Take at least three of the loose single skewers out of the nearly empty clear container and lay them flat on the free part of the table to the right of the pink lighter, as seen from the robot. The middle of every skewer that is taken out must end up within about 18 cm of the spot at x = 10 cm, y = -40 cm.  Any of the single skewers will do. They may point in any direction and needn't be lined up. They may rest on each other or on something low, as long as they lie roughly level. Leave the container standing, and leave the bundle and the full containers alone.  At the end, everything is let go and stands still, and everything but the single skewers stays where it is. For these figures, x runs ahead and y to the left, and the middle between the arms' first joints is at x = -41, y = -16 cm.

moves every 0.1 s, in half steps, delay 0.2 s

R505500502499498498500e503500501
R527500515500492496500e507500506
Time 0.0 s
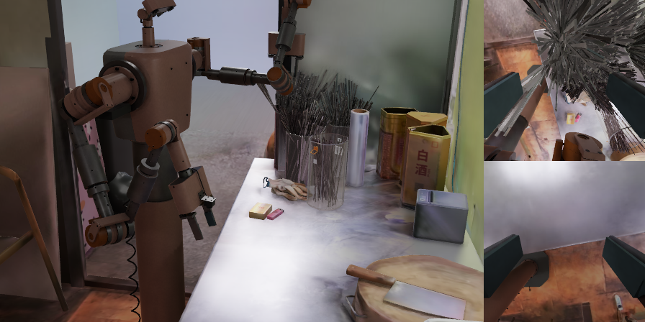C520 R476677593531594489463501407078e415678602 L546611809499600503594501467078e534603762

R553498527501484491500e515500511
R578494541501476485500e520500518
R597492559501470480500e524500523
R613488577502464478500e529500525
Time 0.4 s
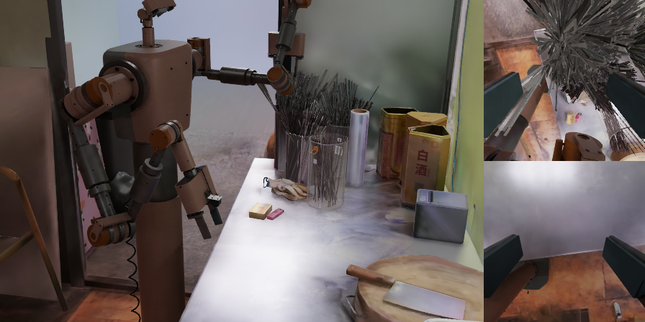C520 R488676597540591493475503403078e418678605 L546611809499600503594501467078e534603762

R624484596503460473500e535498530
R631478615504458471500e536496533
R634470633505456468500e541494534
R631462649506456466500e542492538
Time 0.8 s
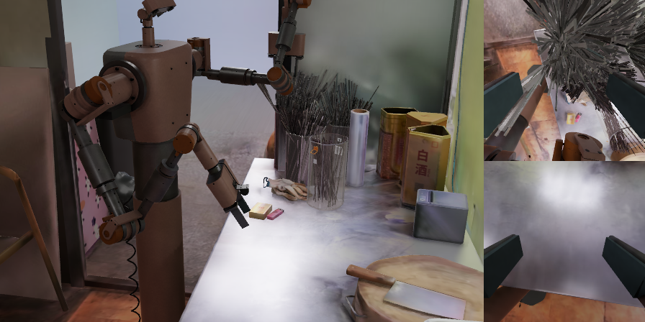C520 R514672617557582508505507400078e425678610 L546611809499600503594501467078e534603762

R624454665507456463500e543490539
R615446675509458462500e543488539
R601442678510462464500e543486539
R587438679512464463500e541486540
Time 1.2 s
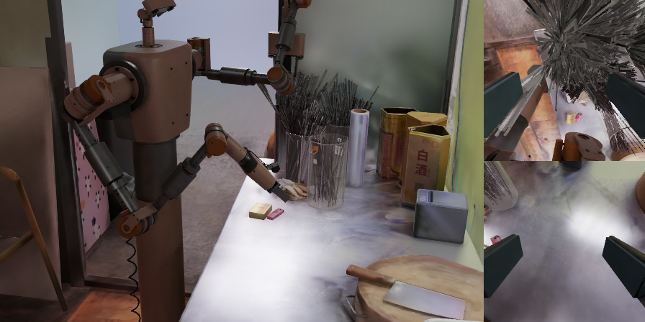C520 R537664645569566529534506406078e432676616 L546611809499600503594501467078e534603762

R573438678513468465500e538486539
R559438668513472467500e536484540
R547440658512476470500e533484537
R535444645513480472500e531484536
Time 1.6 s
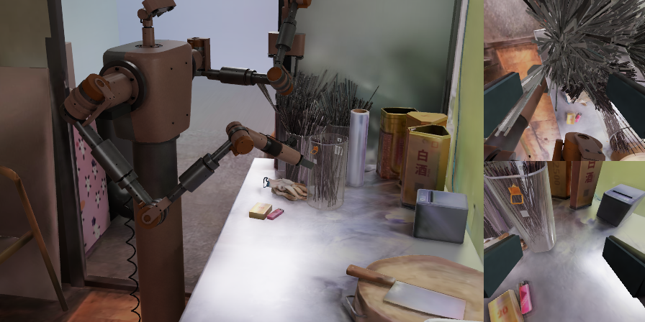C520 R554651680575544550556500417078e440673624 L546611809499600503594501467078e534603762

R527448629512482474500e527484532
R520456610509486479500e524484529
R513464591509490484500e520486525
R509470574508492486500e514490520
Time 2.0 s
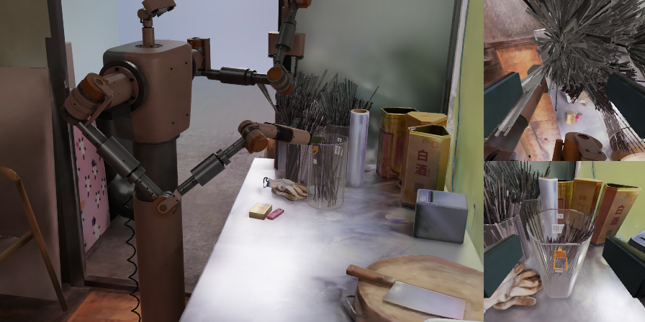C520 R561640705574526562565495424078e445670630 L546611809499600503594501467078e534603762

R503478554505494490500e510492515
R500486534504498494500e505496509
R496492519e502498506
R495496510
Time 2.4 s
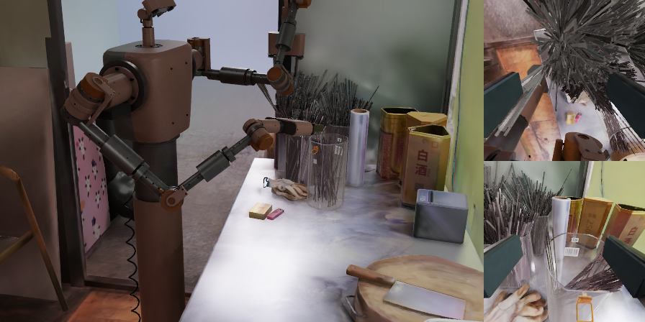C520 R563636715574518565567493426078e448668633 L546611809499600503594501467078e534603762

R497496508
R497496508
R497496508
R498496505
hold
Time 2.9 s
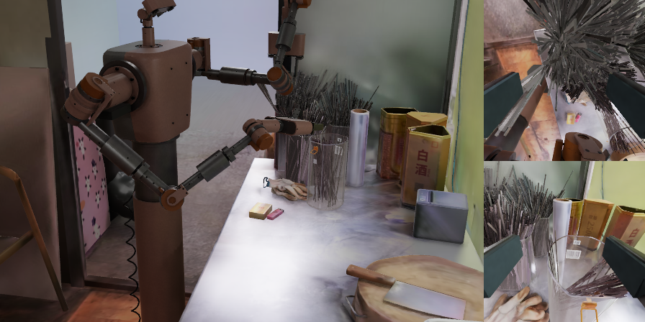C520 R563636716574518565567493426078e448668633 L546611809499600503594501467078e534603762

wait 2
R502506510500498500486
R506512521500498500486
R504510518e513490482
R504510518500500500486e518486474
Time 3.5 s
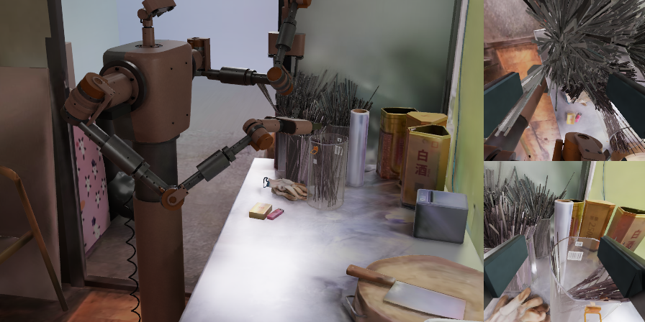C520 R563637718573517566568493427064e449667633 L546611809499600503594501467078e534603762

R508514521497498499486
R507508512
R508510510500500500489
R512512515500500500489e517484483
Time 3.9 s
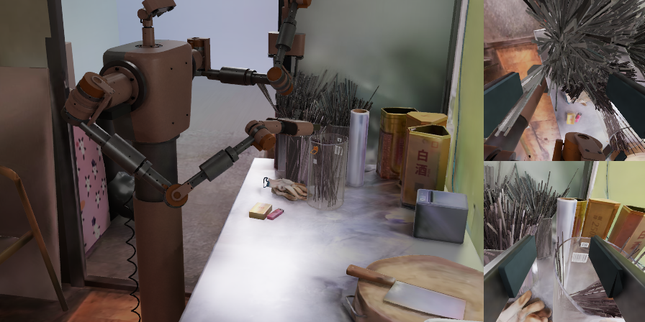C520 R565639722573517566568493427047e452665630 L546611809499600503594501467078e534603762

R515516518498500501491e522480479
R515516516497498499493
R513512512500500500495
R512512510
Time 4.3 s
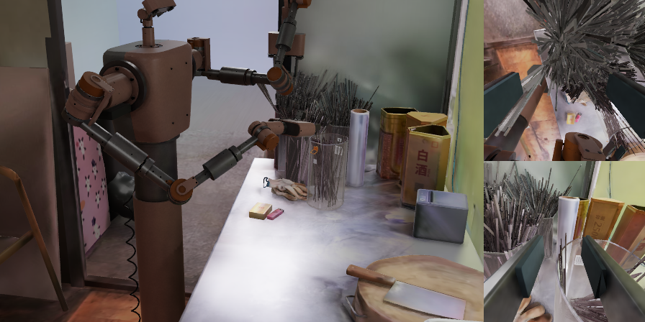C520 R568641725573517567568493427033e454663629 L546611809499600503594501467078e534603762

R510508509e514488491
R507506508e513486484
R503506503497498499468
R500502500497500499468
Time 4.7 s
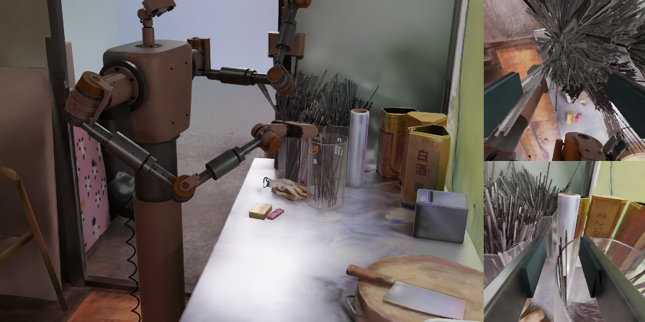C520 R570642727573517567568493427031e456661629 L546611809499600503594501467078e534603762

R500500500500500500488
hold
hold
hold
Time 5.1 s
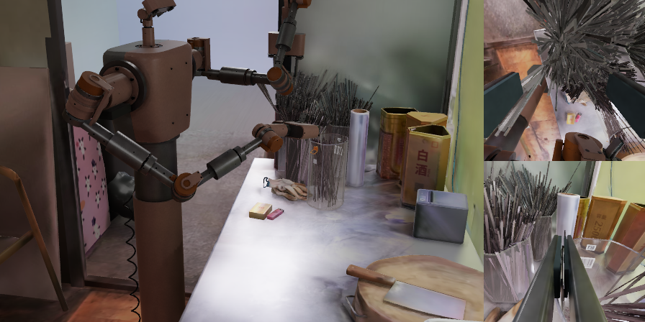C520 R570643727573517567568492427002e457660628 L546611809499600503594501467078e534603762

R499488498
R500476496
R502472495502500499499
R500470496
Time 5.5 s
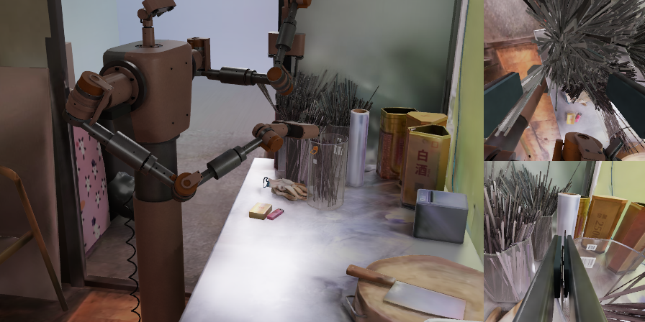C520 R570642727572518567569493428002e457660628 L546611809499600503594501467078e534603762

R500470494504500500499
R500480496
R502480495
R502474495e513486489
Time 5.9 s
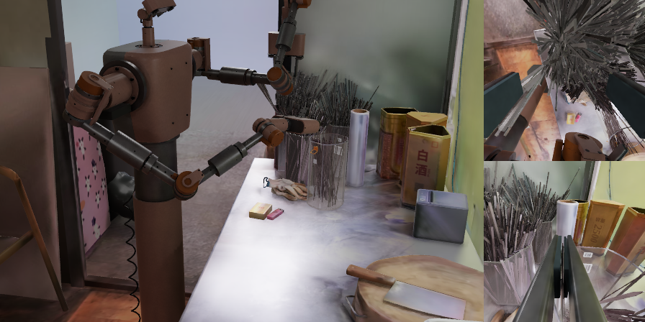C520 R570636726572517567569495427002e459658627 L546611809499600503594501467078e534603762

R502470495502500499499e512486487
R500470496504500499499
R502470493
R500482496
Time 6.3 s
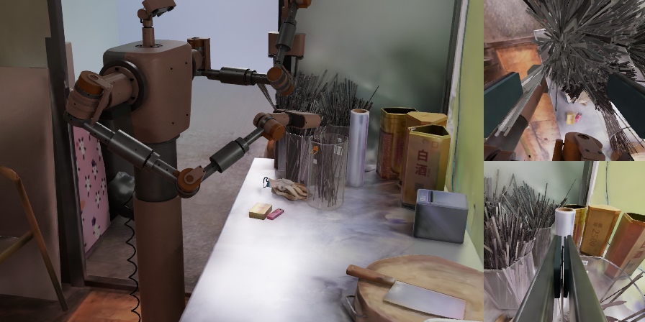C520 R570630725572515567569496427002e460656626 L546611809499600503594501467078e534603762

R501490497
hold
hold
hold
